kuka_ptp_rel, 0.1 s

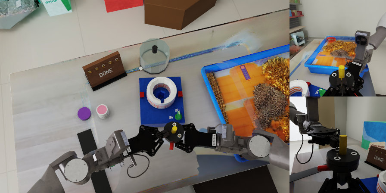R joints 2 75 -54 -110 47 -40 19, 311 -111 162, 44 90 1, 90 -44 -1, 20. L joints -68 50 104 -116 -60 -15 -13, 311 -86 230, 8 -99 -9, -100 -8 0, 2. Camera 160 26 985, 34 -11 -93, -31 -95 0

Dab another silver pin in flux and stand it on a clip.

R: GRIP(0.0)
L: PTP_REL {A1 0.07, A2 -0.01, A3 0.02, A4 0.05, A5 0.09, A6 -0.09, A7 0.02}
L: GRIP(7.6)
